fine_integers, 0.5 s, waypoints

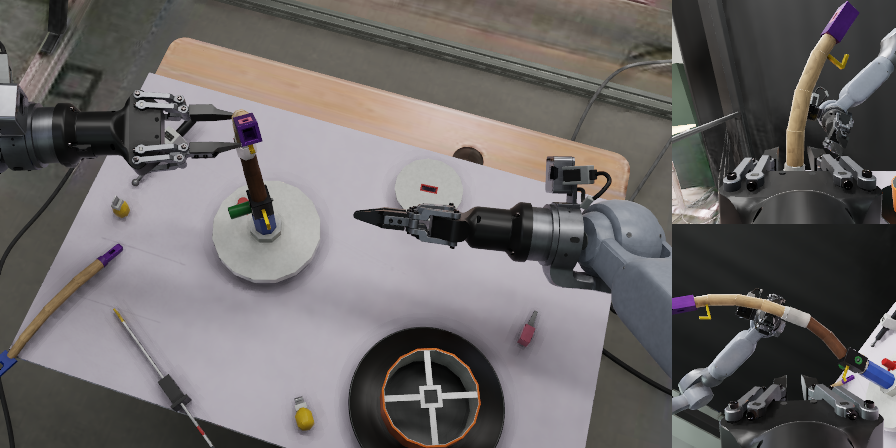R 479 104 232, -19 98 -3, 51 8 -86, 16. L 504 267 297, 37 -93 -5, -92 -36 -16, 33. Camera 156 30 983, 37 12 -92, 32 -95 0
47864,10368,23158,-14964,-5776,-2711,1647,50399,26748,29650,14743,-11809,15550,3284

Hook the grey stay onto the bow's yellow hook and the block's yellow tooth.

47876,10352,23138,-14956,-5777,-2719,1668,48994,30266,29992,14751,-11838,15533,3794
